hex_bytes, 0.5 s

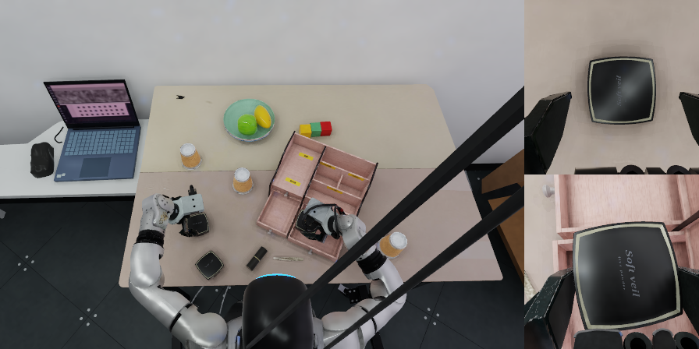R 154 905 323, -53 78 33, 49 -3 87, 69. L -191 913 332, 41 90 11, 25 0 -97, 82. Camera 977, 1 88 47, 100 -2 0

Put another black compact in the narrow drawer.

7D980080E7FA8018095B17FB8038148008017FE000
